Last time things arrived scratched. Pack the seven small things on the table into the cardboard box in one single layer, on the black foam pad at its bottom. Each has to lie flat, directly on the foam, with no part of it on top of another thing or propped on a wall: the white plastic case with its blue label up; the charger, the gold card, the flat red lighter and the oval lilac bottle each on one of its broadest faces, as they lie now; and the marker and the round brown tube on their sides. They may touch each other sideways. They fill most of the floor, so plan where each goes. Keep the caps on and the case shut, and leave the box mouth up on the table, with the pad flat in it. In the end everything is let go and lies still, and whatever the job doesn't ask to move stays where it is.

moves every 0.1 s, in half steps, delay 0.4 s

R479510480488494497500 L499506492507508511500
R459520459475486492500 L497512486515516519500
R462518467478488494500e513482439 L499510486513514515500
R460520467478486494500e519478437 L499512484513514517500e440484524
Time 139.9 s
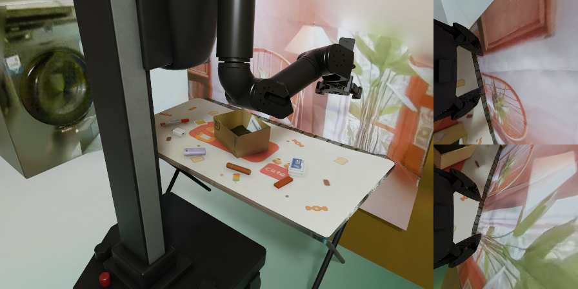C530 R615610530534558574591499459093e522571436 L492608638570555546555500417092e416572530

R453524456473482492500 L497512484514518521500e431478531
R461520465480488496500 L497512484511516519500
R458520467480486496500 L499512484513516517500
R453524456474482494500 L499512482515520519500
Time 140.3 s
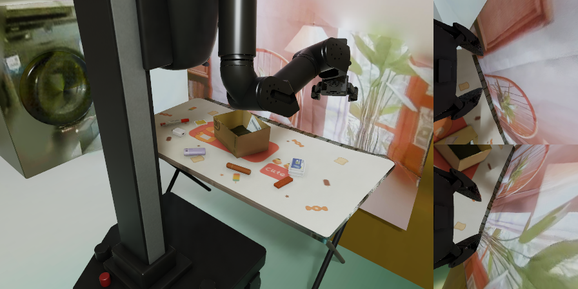C530 R608613523531567567594488468093e523568427 L491610636567558545547513413092e410571531

R460520467480486496500 L499512486511514515500
R460520467480484498500 L501510484511516515495
R453522456474480498500 L499512482514522521495e466480525
R463518465480484498500 L499510486511516517500
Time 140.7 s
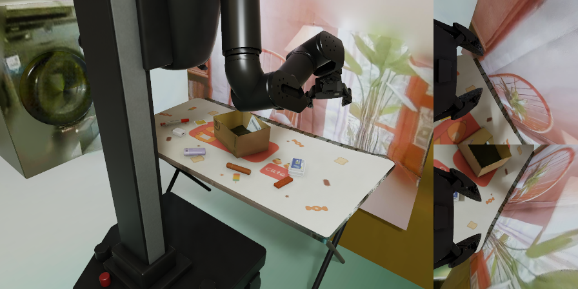C530 R600617514527577558596480481093e526563418 L491612632564564543533528410092e401568536

R460518467482484499495 L499510484511516515500
R453522456476480498495 L499512482513522519500
R460520467482484499495 L499510484509518515500
R460518467482482499500 L499510484509518515500
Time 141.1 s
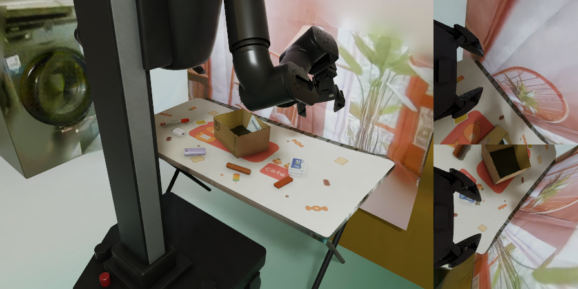C530 R592621508522584549597477495093e530558410 L490615630561568541519538409089e395565539

R453522454476478500500e540462473 L497514482513522519500
R463518465482484501500 L501510486511518515500
R463518465484484501500 L501510484507516513500
R453524456482482503500 L499510484509518515500
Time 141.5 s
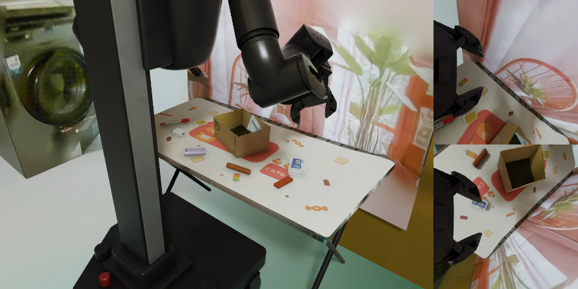C530 R584624500518590540596476510088e535553405 L490617627559571539502546411088e391562543

R447526452482482503500 L499510486511520515500
R448528450482482503500 L501510484511520515495
R448530450480478504500 L499512484511522517495
R455526456482480505500 L499512484507520515500
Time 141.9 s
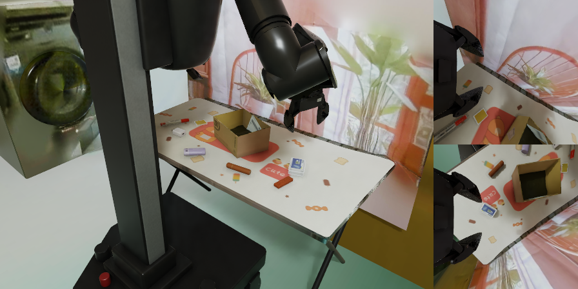C530 R576628492513595529594479526088e540547401 L489619624555575537486552416088e388558547

R461528461480478504500 L497514484509522517500
R463532463475474506500 L495516482512528521500
R476534474475472506495 L496518478512532523500
R487532485477472506495 L496520478512532523500
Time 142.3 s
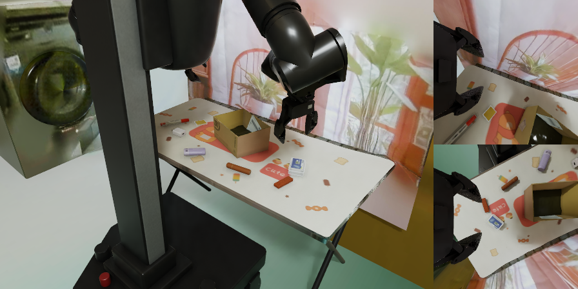C530 R566634483507598518590486541088e546542400 L489621621552578534468555423084e386555552

R498518496488482503500 L496522478510532521500
R504504502496494500500 L496522476510532521500
L494522479510532521495
L496522478508532521495
